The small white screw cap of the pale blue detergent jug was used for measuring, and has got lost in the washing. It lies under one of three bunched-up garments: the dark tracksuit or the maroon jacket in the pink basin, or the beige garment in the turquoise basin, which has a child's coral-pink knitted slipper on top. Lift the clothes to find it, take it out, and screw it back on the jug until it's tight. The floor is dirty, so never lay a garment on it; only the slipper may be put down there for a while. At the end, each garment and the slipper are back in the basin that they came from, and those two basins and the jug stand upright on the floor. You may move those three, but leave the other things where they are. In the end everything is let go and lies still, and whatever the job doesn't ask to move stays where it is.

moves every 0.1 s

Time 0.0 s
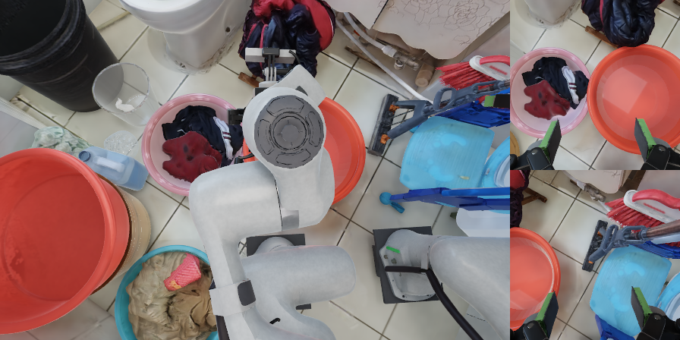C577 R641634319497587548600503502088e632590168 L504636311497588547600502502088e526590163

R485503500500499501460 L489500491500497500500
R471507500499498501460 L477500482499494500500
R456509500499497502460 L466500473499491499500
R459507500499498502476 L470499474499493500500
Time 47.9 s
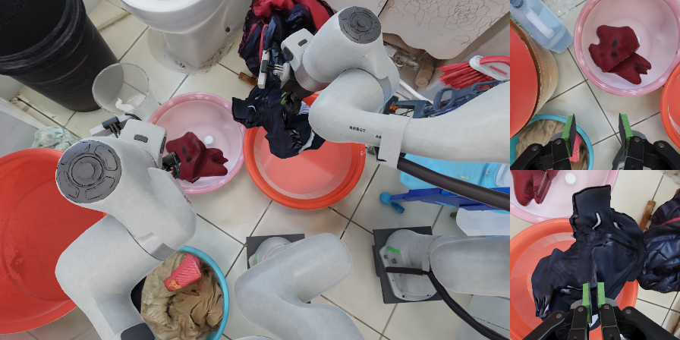C577 R523670337479597514513489599010e615567248 L442654281487597519586502551054e530577178

R547479489504505501491 L511524536495501496500
R551479490503505502491 L512525540495502496500
R543479492504504502491 L508520534495501497500
R545478492504505502491 L508521535495501497500
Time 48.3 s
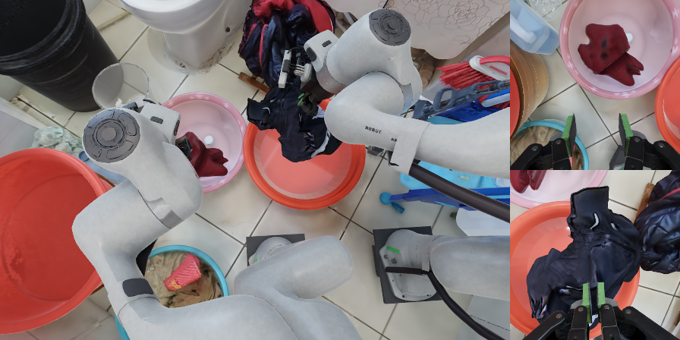C577 R535670335480597514518490598010e617565239 L447661290490598515588502547054e524572186

R547478492504505502491 L507521537494501496500
R551478491504506502491 L508523542494501496500
R543479491504504502491 L505519535495500496500
R544479489503505502491 L505522537494500497500
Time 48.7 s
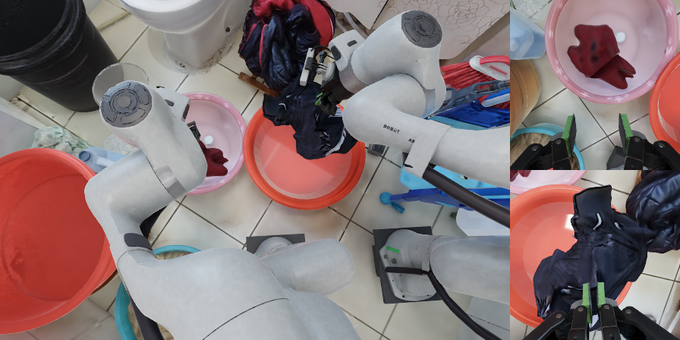C577 R548669335480597516524489596010e618564231 L450667299493599511590501544054e518568196

R545479488503505502491 L506524539494500496500
R547478488502505502491 L508525541494501496500
R540478489502504502491 L506521536495500497500
R527479489503502502491 L504520533495500497500
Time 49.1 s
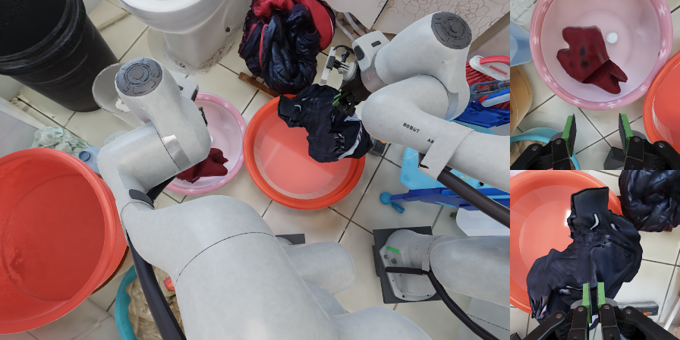C577 R559668335482597516530490595010e620564224 L454673308496600506591501541054e514565208

R514480490503501503491 L503518529496500497500
R505481491503499503491 L502515526497500497500
R502482492503499503491 L502513523498500498500
R502482493503499503491 L501512520498500498500
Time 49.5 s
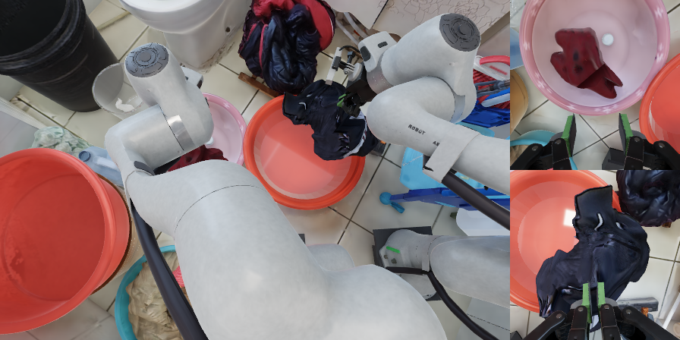C577 R561668334482597516531490595010e620564222 L455677314497600503592501540054e512564217

R501482493503499503491 L501510517
R502482494503499502491 L501509515
R503484496503500501491 L500508515499500498500
R503487498 L501508514
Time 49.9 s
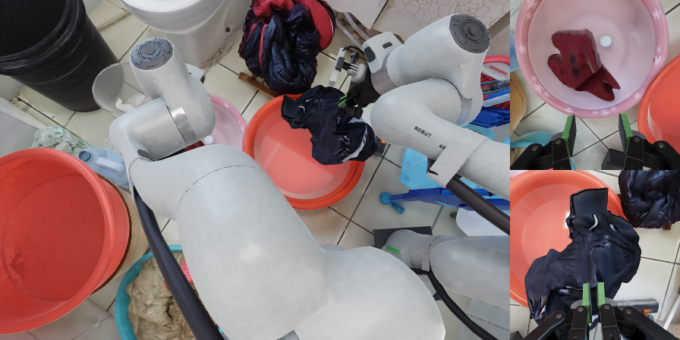C577 R561665332480596517530489595010e621564218 L456679317498600501592502539054e511564221

R502491500 L501508514499500497500
R500496501 L500508512
R499501502 L499507510
R498503502 L498505508
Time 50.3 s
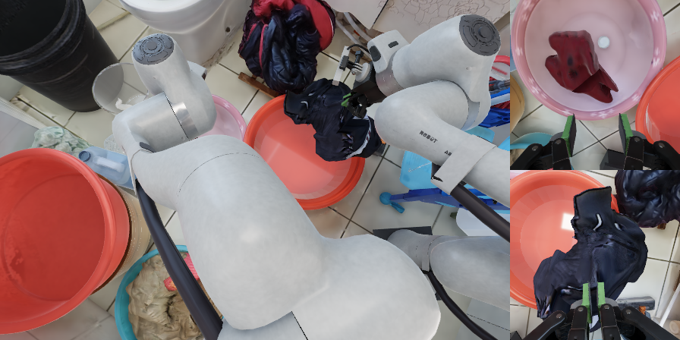C577 R562663332480596519530487594010e621565215 L457680319498600500592501539054e511564224

R497503502 L498504506
R497503502 L498503506
R497502502 L498503504
R497502503 L498503502
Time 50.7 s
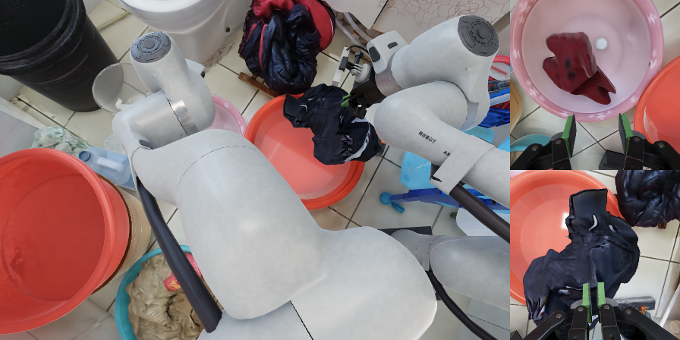C577 R562663331480596519530487594010e620565215 L457681320500600501592500539054e511564226

R497502503 L498502501
R497501503 L498501499
R497500503 L498499499
R497499503 L499499498
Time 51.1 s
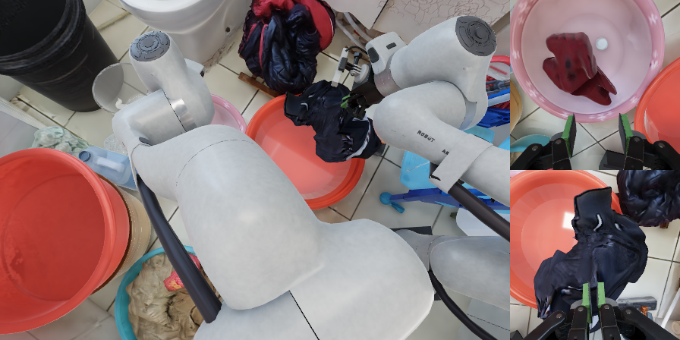C577 R562664331480596518530488595010e620565216 L456681321500600500592500539054e510564228

R497498503 L500498498
R498498503 L501499499
R499498502 L502499499
L502499499
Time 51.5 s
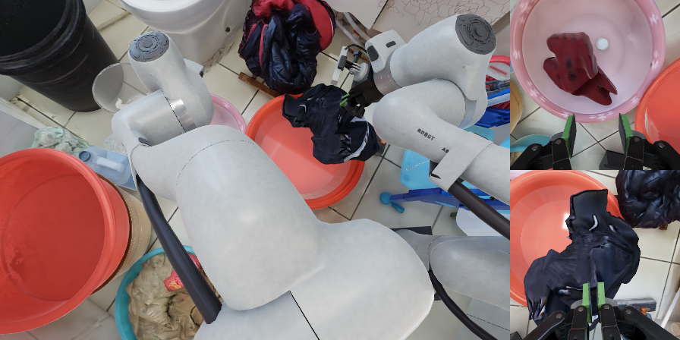C577 R562664332480596518530488595010e620565216 L456681320500600500592500539054e511564228

L501499499
L501499499
L501499499
L501499499
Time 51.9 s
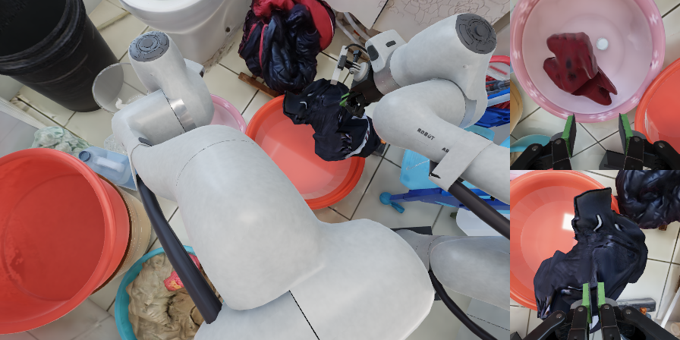C577 R562663332480596519530488595010e620565216 L456681321500600500592500539054e511564228

L501499499
L501499499
L501499499
L501499499
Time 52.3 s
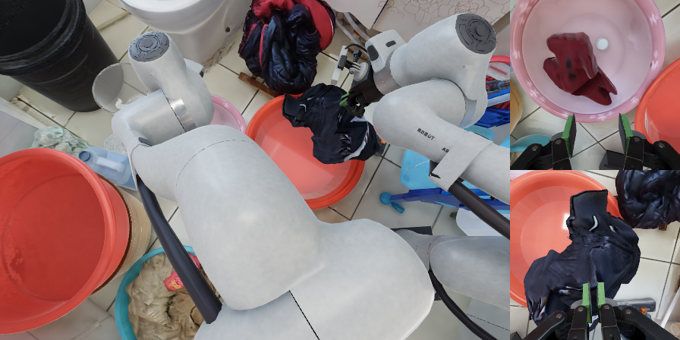C577 R562663332480596519530488595010e620565216 L456681321500600500592500539054e511564228

L501499499
L501499499
hold
L501500498
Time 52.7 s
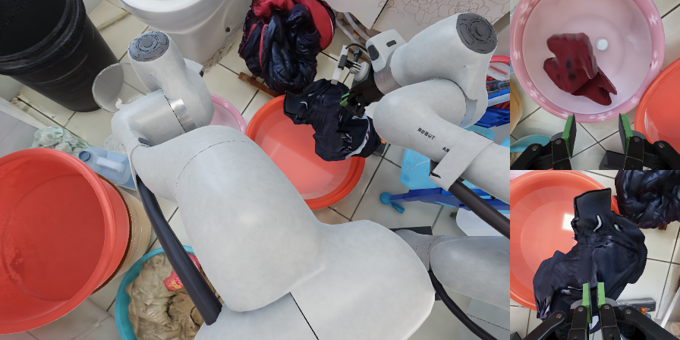C577 R562663332480596519530488595010e620565216 L456681321500600501592500539054e511564227

L501500498
L501501498
L501501498
L501501498
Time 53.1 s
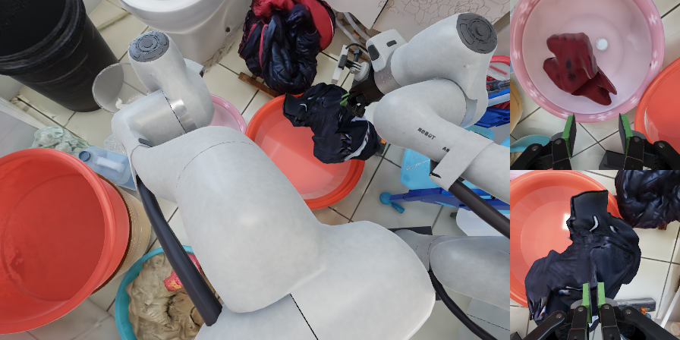C577 R562663332480596519530488595010e620565216 L456681320500600501592500539054e511564227

hold
hold
hold
hold
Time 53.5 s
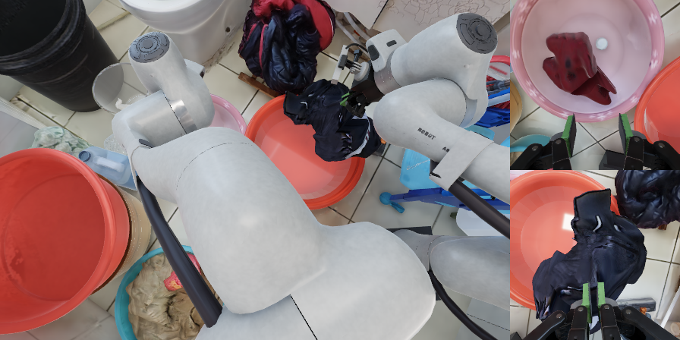C577 R562663332480596519530488595010e620565216 L456681320500600501592499539054e511564227

hold
hold
hold
hold
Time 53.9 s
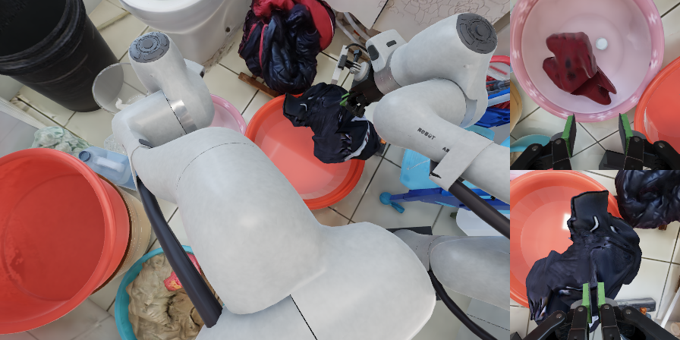C577 R562663332480596519530488595010e620565216 L456681320500600501592499539054e511564227

hold
hold
hold
hold
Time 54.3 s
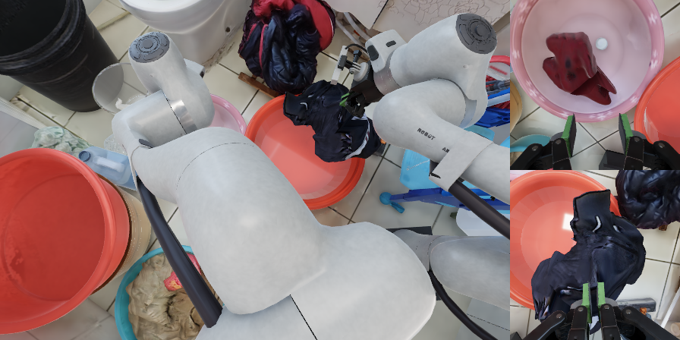C577 R562663332480596519530488595010e620565216 L456681320500600501592499539054e511564227

hold
hold
hold
hold
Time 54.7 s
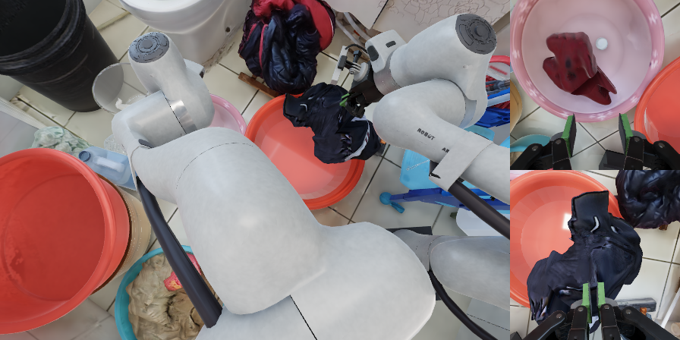C577 R562664332480596518530488595010e620565216 L456681320500600501592499539054e511564227

hold
hold
hold
hold
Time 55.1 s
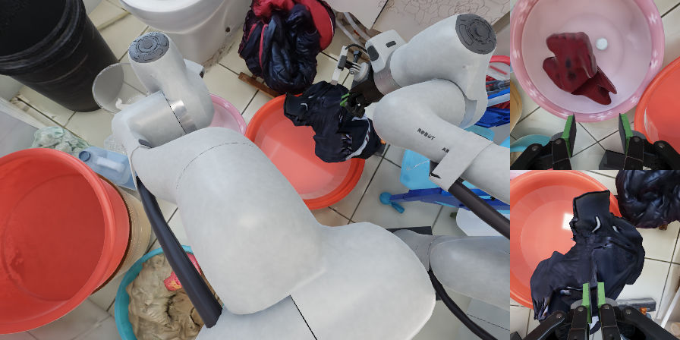C577 R562664332480596518530488595010e620565216 L456681320500600501592499539054e511564227

hold
hold
hold
hold
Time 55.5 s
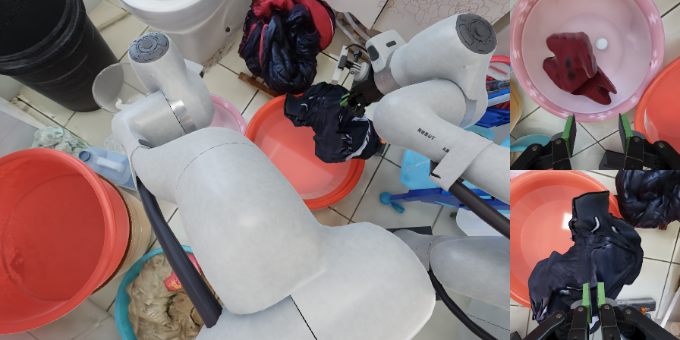C577 R562664332480596518530488595010e620565216 L456681320500600501592499539054e511564227

hold
hold
hold
hold
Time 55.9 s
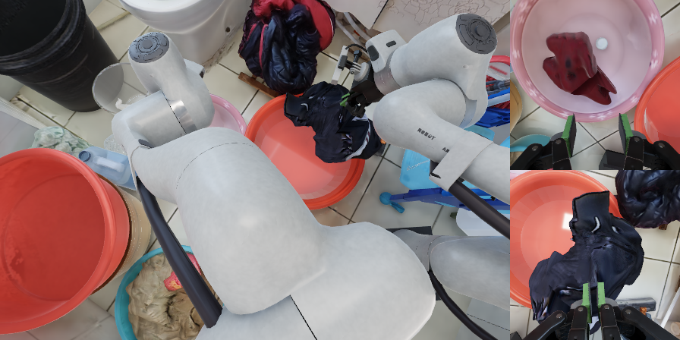C577 R562664332480596518530488595010e620565216 L456681320500600501592499539054e511564227

hold
hold
hold
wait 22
L500505505499508501509
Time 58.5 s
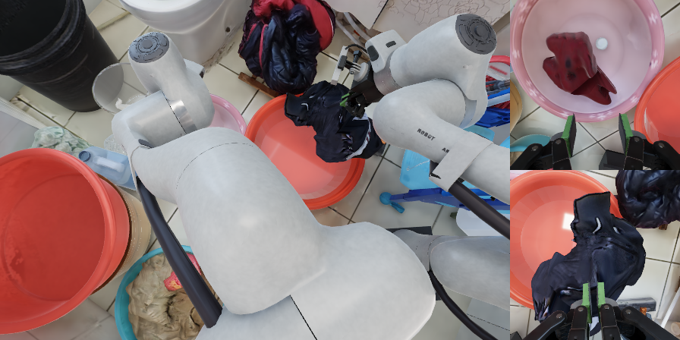C577 R562664332480596518530488595010e620565216 L456681320500600500592499539054e511564227

L500511510499517501509
L500516514499524501509
L499521518499527501500
L496524521499528501500
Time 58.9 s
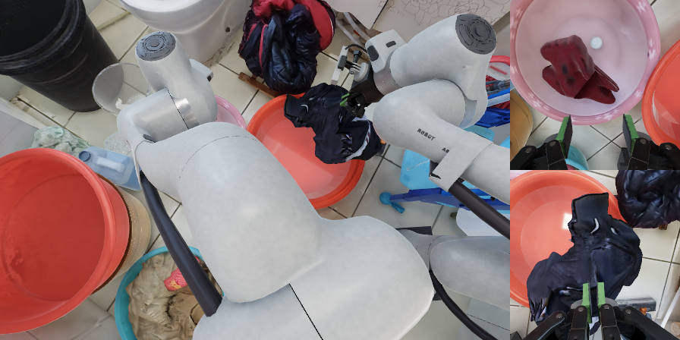C577 R562664332480596518530488595010e620565216 L458684321500600499598500517063e510564229

L494525524499528501500
L493525526499528501500
L494525527500528500500
L495525528500528500500
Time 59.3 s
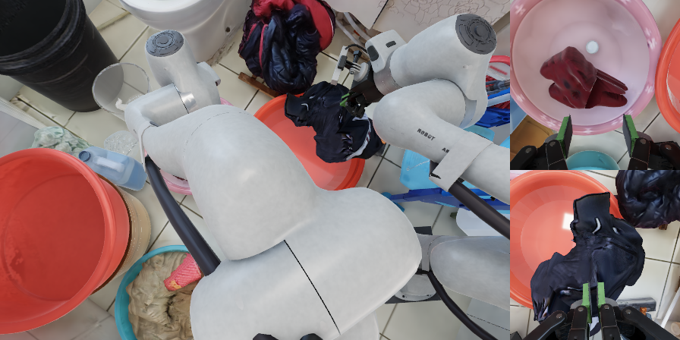C577 R562664332480596518530488595010e620565216 L458689325498600497599501488063e510565237

L496524527500528499500
L496524527500528499500
L497524527501528499500
L498526528501527499500
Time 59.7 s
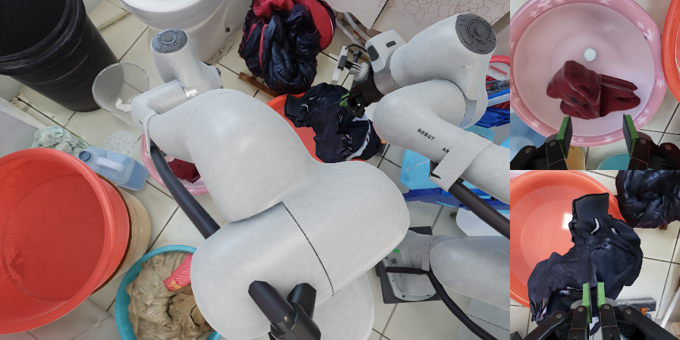C577 R562664332480596518530488595010e620565216 L457695330498600496592501460063e509567245

L499527527501527499500
L499530527500526500500
L498532526500525500500
L498536525501523499500
